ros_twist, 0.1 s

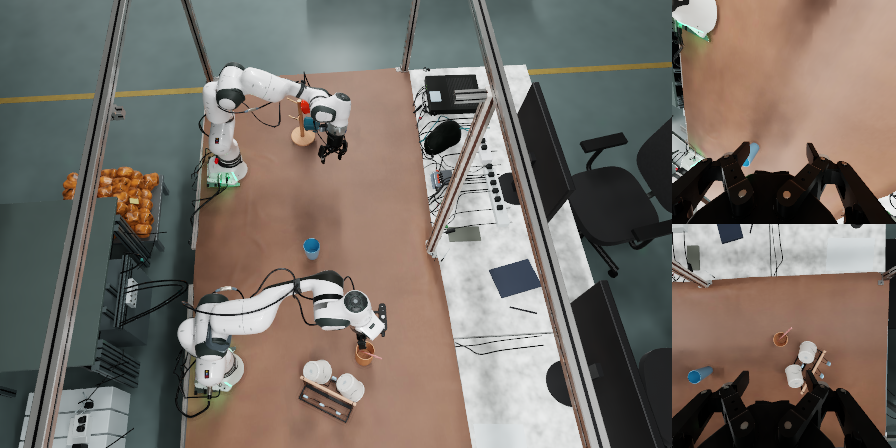R 572 -524 492, 11 2 -99, -2 -100 -2, 89. L 511 372 265, -17 -30 -94, 87 39 -29, 89. Camera 449 -1000 2271, 3 46 -89, 100 -6 0

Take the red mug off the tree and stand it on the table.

right_twist: {linear: {x: 0.000, y: 0.000, z: 0.000}, angular: {x: 0.00, y: 0.00, z: 0.00}}
right_gripper: {position: 0.089}
left_twist: {linear: {x: 0.018, y: 0.132, z: 0.043}, angular: {x: -0.13, y: 0.01, z: 0.31}}
left_gripper: {position: 0.089}
